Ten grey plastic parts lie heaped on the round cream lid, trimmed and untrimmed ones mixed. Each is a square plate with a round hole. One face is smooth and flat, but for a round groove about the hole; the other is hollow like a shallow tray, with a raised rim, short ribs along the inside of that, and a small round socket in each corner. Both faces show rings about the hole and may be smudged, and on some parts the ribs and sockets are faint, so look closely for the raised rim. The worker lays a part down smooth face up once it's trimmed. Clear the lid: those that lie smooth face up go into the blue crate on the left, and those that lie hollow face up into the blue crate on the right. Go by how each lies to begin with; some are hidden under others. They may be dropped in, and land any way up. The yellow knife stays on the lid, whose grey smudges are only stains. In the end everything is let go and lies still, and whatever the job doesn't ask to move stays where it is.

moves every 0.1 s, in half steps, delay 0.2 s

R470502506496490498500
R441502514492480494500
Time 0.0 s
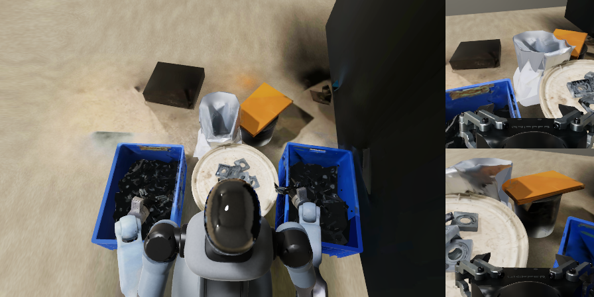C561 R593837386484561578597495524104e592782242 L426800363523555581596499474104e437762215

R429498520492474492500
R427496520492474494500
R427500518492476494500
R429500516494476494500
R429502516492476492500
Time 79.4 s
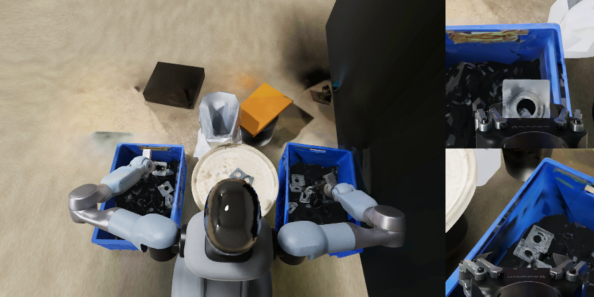C561 R637850384485588545592495539097e647716294 L407853409507592539600494495075e376728314

hold
hold
L496500498
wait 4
L500502500500500500526
L500500500500500500526
L500500500500498500524
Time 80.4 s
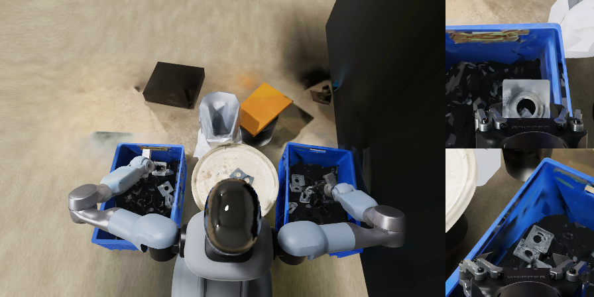C561 R637850384485588545592495539097e647716294 L406853409507592538600495495076e376728314

L500500500500498500509
hold
hold
hold
hold
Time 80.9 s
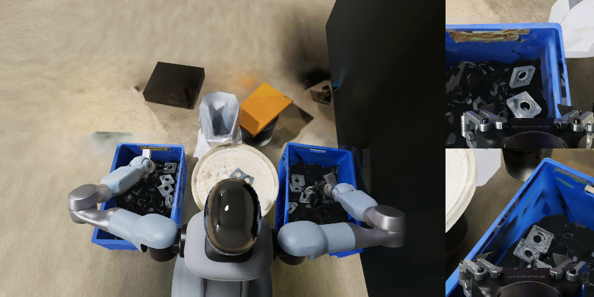C561 R637850384485588545592495539097e647716294 L406853409507592538600494495101e376728314

hold
hold
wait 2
L512502505502504500500e502502504
L547504517504516498500e509510519
L602510530504530496500e523520543
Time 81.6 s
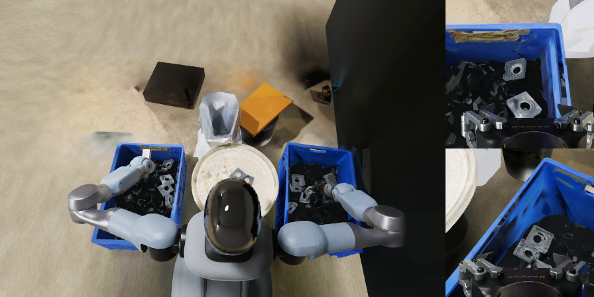C561 R637850384485588545592495539097e647716294 L406853409507592539600495495101e377729315

L649510541506542494500e536526564
L687508541506554494500e549530579
L714506533508564494500e563532588
L737502518508572496500e578530598
L744498495508578498500e590524599
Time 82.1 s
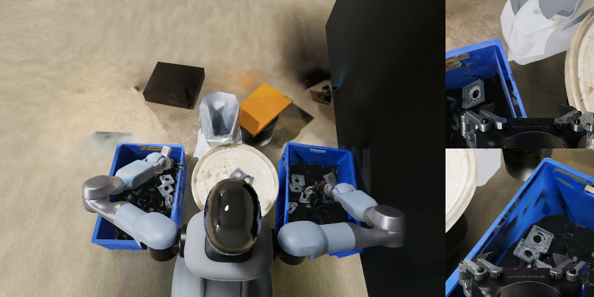C561 R637850384485588545592495539097e647716294 L440855418525589538591492460101e385734328

L743494475508582502500e604518598
L728492458508584506500e614510593
L707492444509582510500e619504585
L677492437509578515500e623496573
L646494435511572517500e618490561
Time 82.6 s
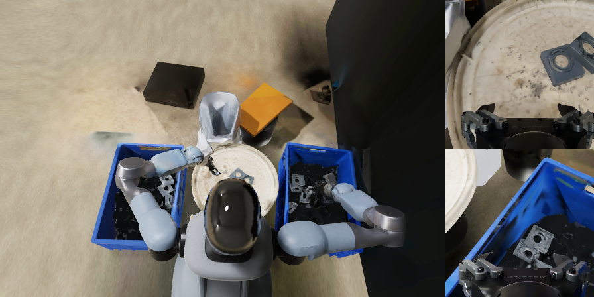C561 R637850384485588545592495539097e647716294 L503854414545588517540497408101e410739351

L619492443511564517500e611486549
L591494450511556519500e598484536
L568494464511544517500e584486527
L545496475509532513500e561488516
L519498489505518510500e537492510
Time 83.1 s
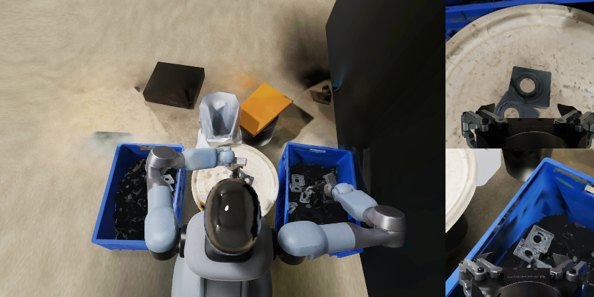C561 R637850384485588545592495539097e647716294 L538852399536593501481508402101e437737365

L506500498502506504500e514494503
L498500504
L496502502
hold
hold
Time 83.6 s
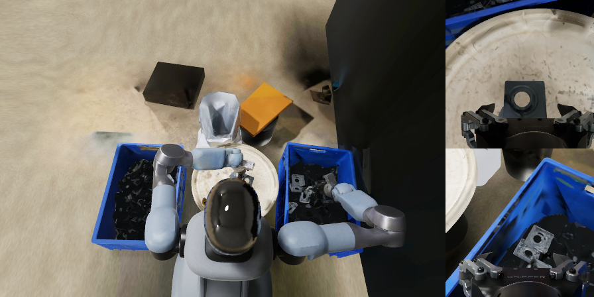C561 R637850384485588545592495539097e647716294 L542852396532595500470510405101e444736367

L502518502
L506534502498500502500
L508540500
L506532502
L502526502
L502520502
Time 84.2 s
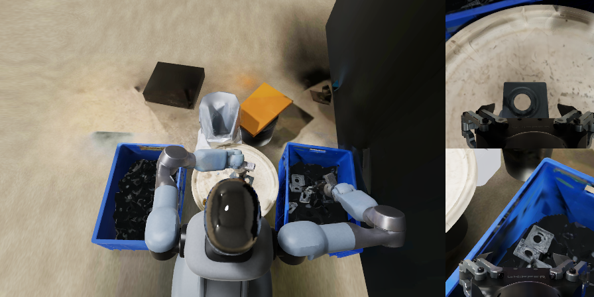C561 R637850384485588545592495539097e647716294 L544857396531595499470509405101e448739366

L502516502
L502514502
L502514502498500500500
L504514502
L502514502
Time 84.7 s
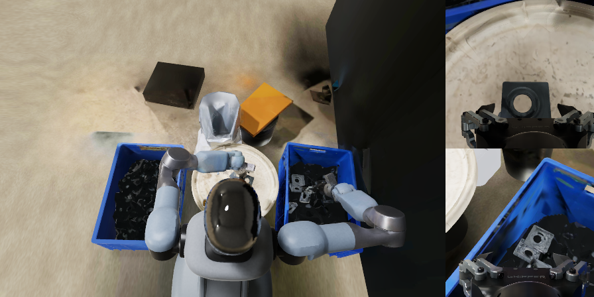C561 R637850384485588545592495539097e647716294 L545861396531595498470508405101e450741365

L500510498
L500504498
hold
hold
hold
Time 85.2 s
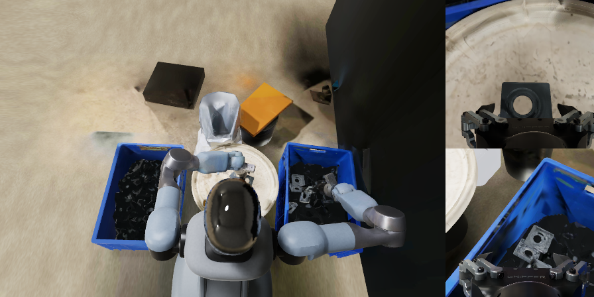C561 R637850384485588545592495539097e647716294 L545863396531595498470508405101e451743365

L500500502500500502460
L498502500500500502460
L498500500500500500460
L498500502500500500460
L498500502500500500460
L498500502500500500460
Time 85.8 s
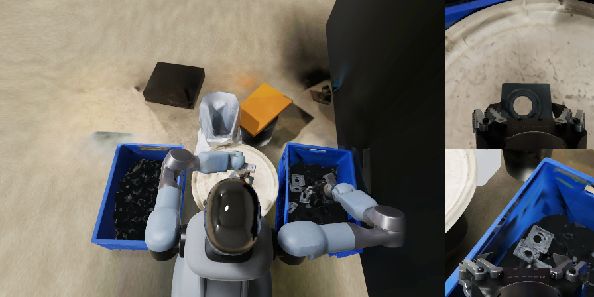C561 R637850384485588545592495539097e647716294 L545863396531595498470508405081e452742365

L498480500
L498460500
L476434499500492498490
L452420497500484496490
L423420493502474494490
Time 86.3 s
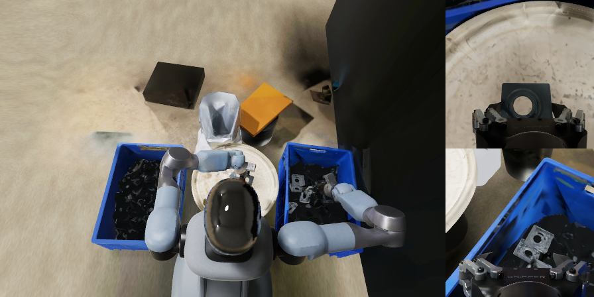C561 R637850384485588545592495539097e647716294 L544858396531595498471507405081e448740365

L415424485502470492490
L412432477500468492490e380462467
L419434481500468492490e400434472
L451460489502482496490
L482486495
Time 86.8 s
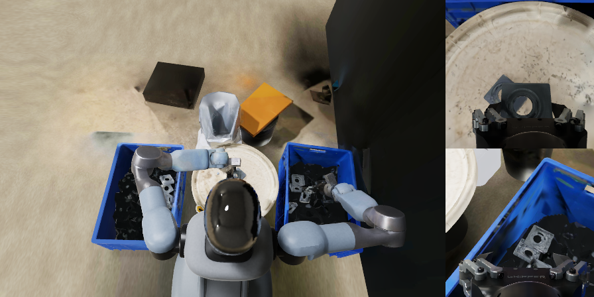C561 R637850384485588545592495539097e647716294 L523841395535593507498508400081e422732361

L502498492
hold
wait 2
L486502503e492498496
L453510513498492500490e473494486
L405522522496480502490e446490469
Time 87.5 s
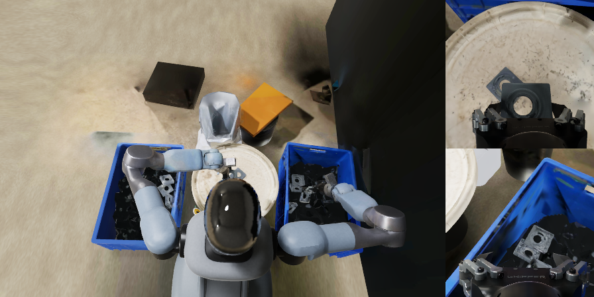C561 R637850384485588545592495539097e647716294 L518837394536593510503509400081e414727358

L359530526496470502490e423486451
L325534523496464502490e406482432
L296538512496458502490e397478414
L283536495496452502490e398476398
L274532473494450500490e403474384
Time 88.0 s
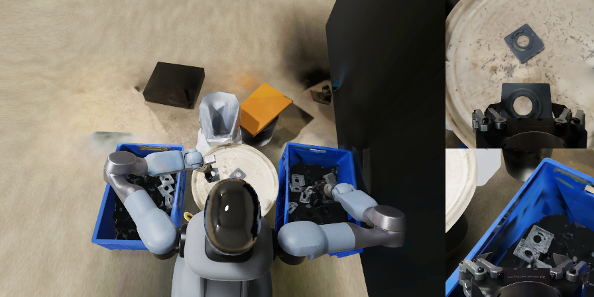C561 R637850384485588545592495539097e647716294 L486844399532593515526506404081e398723347

L279526455496448500490e412472373
L290522442498448500490e426472370
L315518429498452500490e442474373
L339514427498456500490e457478384
L374508431500462498490e472480401
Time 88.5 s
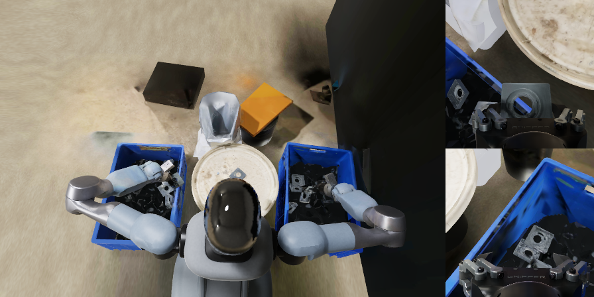C561 R637850384485588545592495539097e647716294 L430851389523594525566504425081e376717317

L408506441500472498490e481484423
L448502465500484500490e491492454
L483500489500494500490e497498482
hold
hold
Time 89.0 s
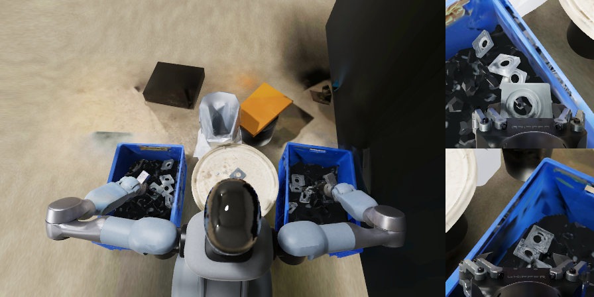C561 R637850384485588545592495539097e647716294 L404853375516594529583503444081e370713297

hold
hold
L500500500500500500515
L500500500500500500515
L500500500500500500513
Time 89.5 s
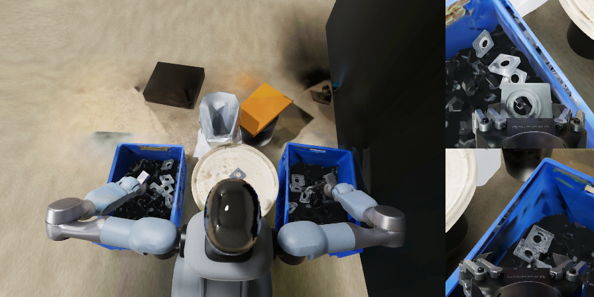C561 R637850384485588545592495539097e647716294 L404853375516594529583503444081e370713297

L500500500500500500505
hold
hold
hold
hold
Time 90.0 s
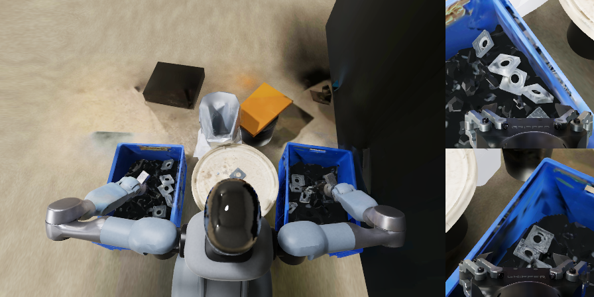C561 R637850384485588545592495539097e647716294 L404853375516594529583503444094e370713297

hold
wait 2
L504500506e500500504
L517502523e503504524
L537504550502502500500e511510551
L559506575504502502500e519516577
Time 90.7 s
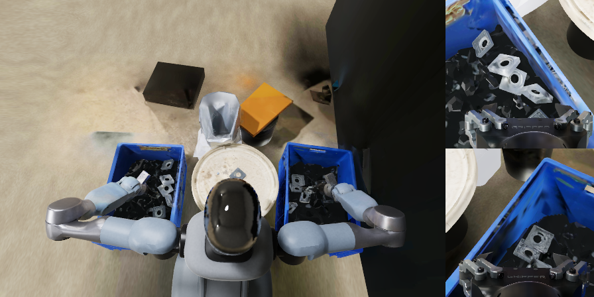C561 R637850384485588545592495539097e647716294 L405853375517594529583503444095e371714299

L582506591504502502500e530520598
L608506600504504500500e543524614
L628506601504506500500e557528623
L650506597502506502500e574530628
L673506586500506500500e592532629
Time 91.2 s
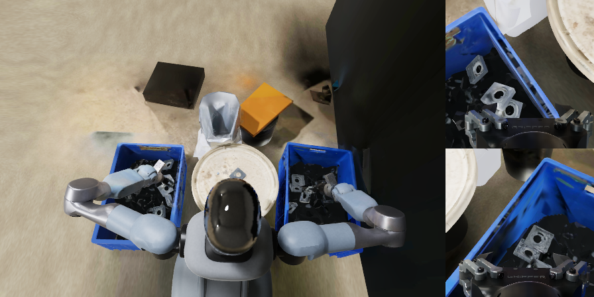C561 R637850384485588545592495539097e647716294 L426854395517594531582504443095e378718321

L691502573500506498500e605530622
L697500552500508500500e617528613
L706496530498508500500e626526599
L705494508496508500500e629524584
L694490492494510500500e628520568
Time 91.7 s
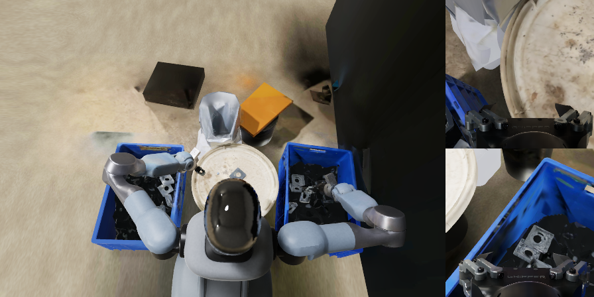C561 R637850384485588545592495539097e647716294 L472855412519594529580503440095e403726350

L677488477494510500500e619516551
L653486471496508500500e606512538
L624488467496506500500e588508525
L591492473498506500500e567506516
L553494485e539504508
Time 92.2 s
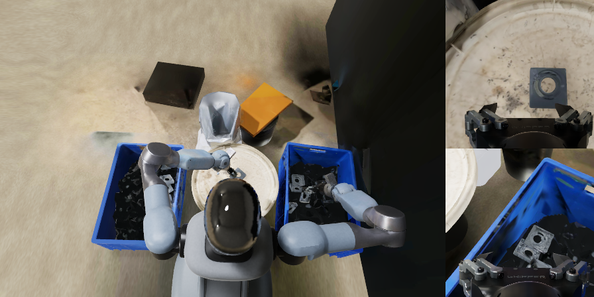C561 R637850384485588545592495539097e647716294 L517853407521595523575499434095e432730365

L518498495e516502503
hold
hold
hold
hold
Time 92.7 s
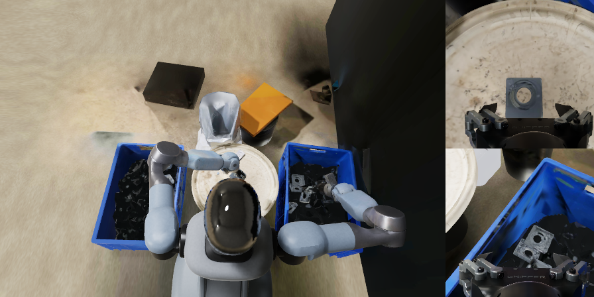C561 R637850384485588545592495539097e647716294 L527852404521595522574499432095e440731367

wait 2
L504522506
L507540510
L502544504
L500536504e526502504
L502530502e526496504
L500524504
L500520504
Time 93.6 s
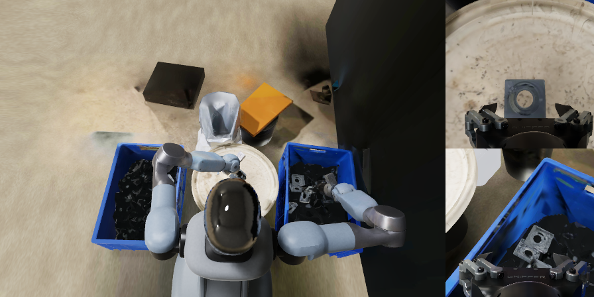C561 R637850384485588545592495539097e647716294 L528860406521595522574499433095e444734367

L502516502
L502514500
L502514500
L502516498
L502514498
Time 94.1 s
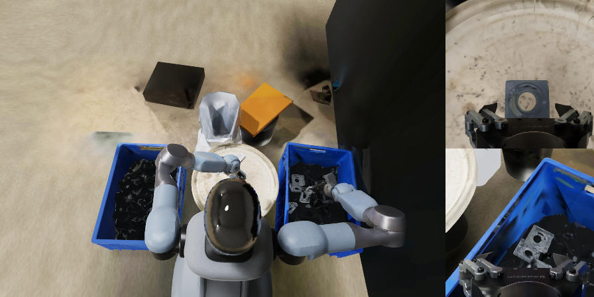C561 R637850384485588545592495539097e647716294 L528863407521595522574499433095e448735367

L502510500
L502506498e508496502
hold
hold
hold
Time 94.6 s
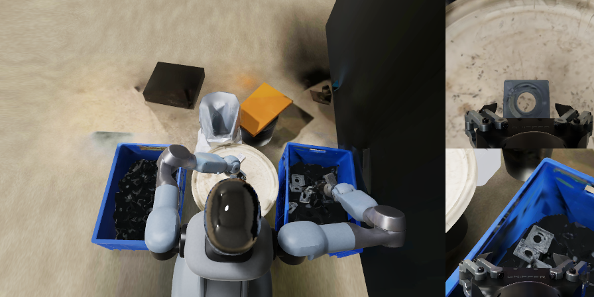C561 R637850384485588545592495539097e647716294 L528866407521595522574499433095e449736367

hold
hold
L502500500498500500460
L502500500498500500460
L500498502500500500460
L498500500500500500460
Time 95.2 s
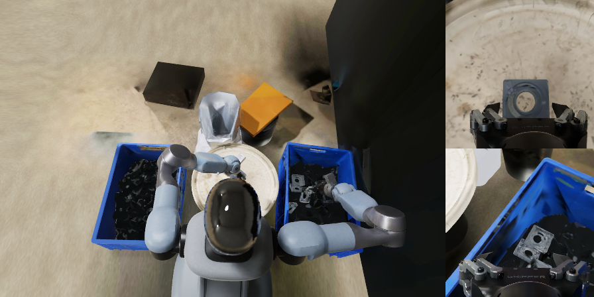C561 R637850384485588545592495539097e647716294 L529866406521595521574499433080e449736367

L498500500500500500460
L498500502500500500460
L498480502
L496460502
L472434502502498500490
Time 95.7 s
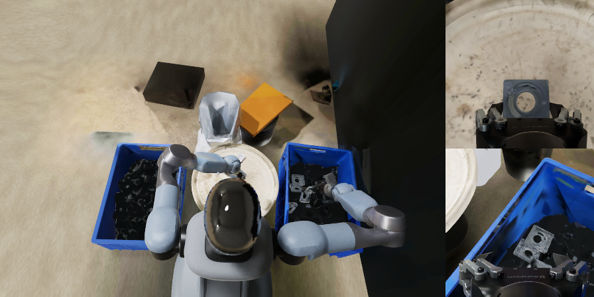C561 R637850384485588545592495539097e647716294 L529865406521595521574498432074e448735367

L448422499502496498490
L422422497504494498490
L409426493506494496490
L407434490506494496490e411422481
L407438492506492498490e420422477
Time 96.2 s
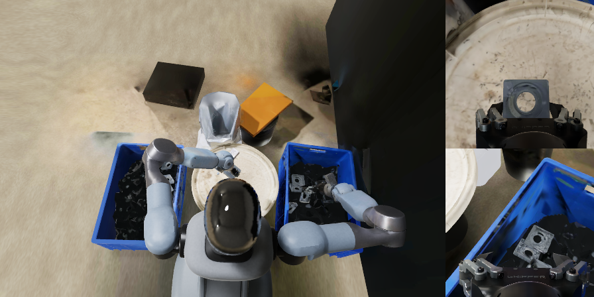C561 R637850384485588545592495539097e647716294 L517849407521595524576499435074e435724367

L447462493
L482488495
L502498496
L498500500
hold
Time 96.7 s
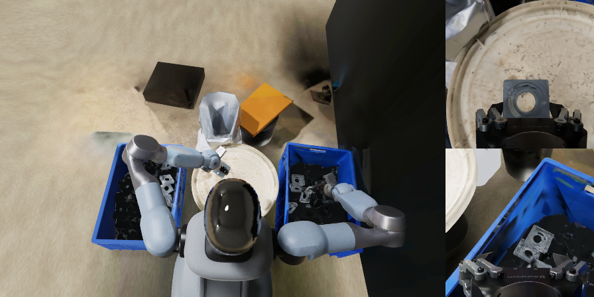C561 R637850384485588545592495539097e647716294 L503840405522594528579500438074e420713363

hold
L494502502500500498490e490504495
L479508511498494492490e465520482
L453516519497486486490e432540462
L418524529499480482490e406554440
L380534529501476482490e389558417
L333540528501472486490e381556393
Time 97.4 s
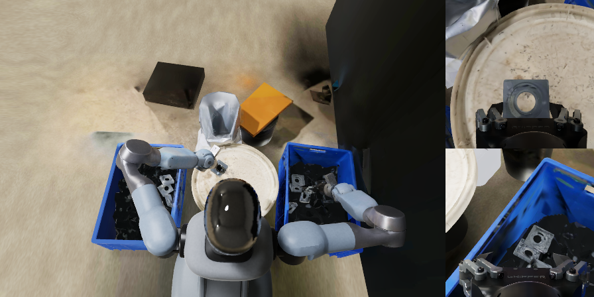C561 R637850384485588545592495539097e647716294 L497841408527592528581494442074e411717357

L295544516502470492490e384546375
L264542500504470500490e394528364
L250536477504472506490e410508361
L253524459503476510490e426492368
L279512451501482514490e445482387
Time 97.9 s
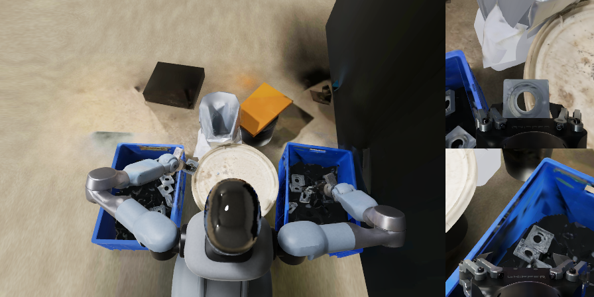C561 R637850384485588545592495539097e647716294 L449851412527589538592489461074e385727330

L327504454501486514490e465480414
L396500468500492508490e481486449
L459500486e493494480
L490498499
hold
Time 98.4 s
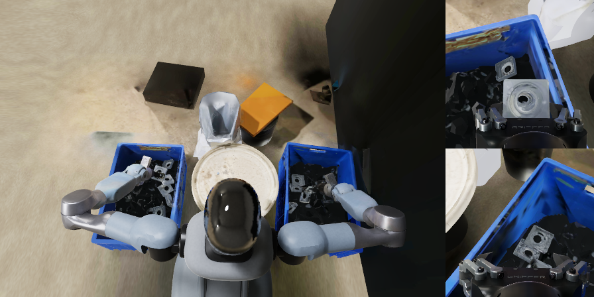C561 R637850384485588545592495539097e647716294 L407853402514590542596498472074e373724308

hold
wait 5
L500490500500500500530
L500476500500500500530
L502452502500500500527
L504436504500500500510
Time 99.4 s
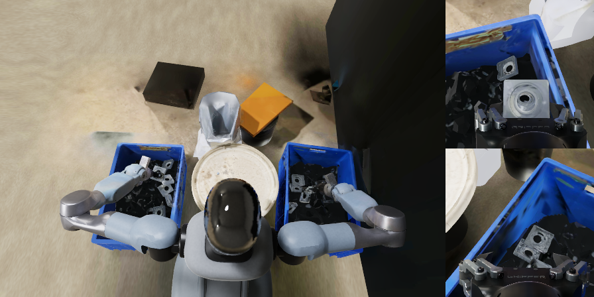C561 R637850384485588545592495539097e647716294 L406851401513590542596498473085e373723306

L504434506
L504442504
L504468502
L504488504
hold
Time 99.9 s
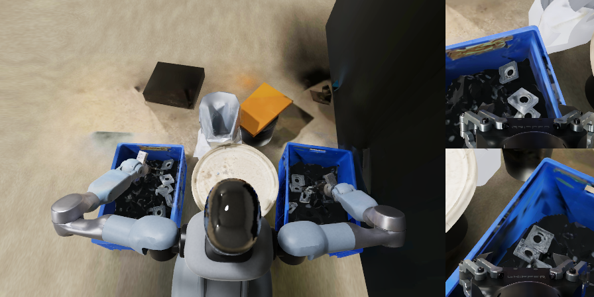C561 R637850384485588545592495539097e647716294 L406838402513590541596498473103e371719301

hold
hold
hold
hold
hold
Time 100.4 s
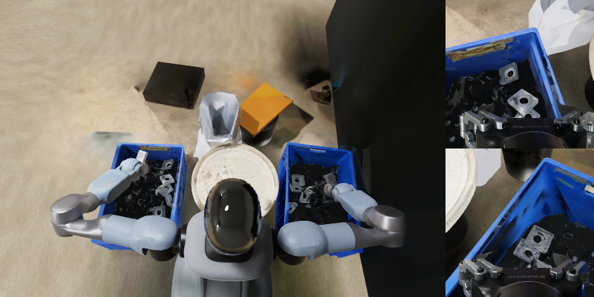C561 R637850384485588545592495539097e647716294 L406837402513590542596498473103e371718301

hold
hold
hold
hold
hold
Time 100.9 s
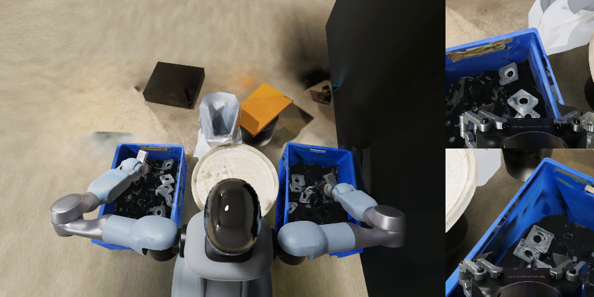C561 R637850384485588545592495539097e647716294 L406837402513590542596498473103e371718301

hold
hold
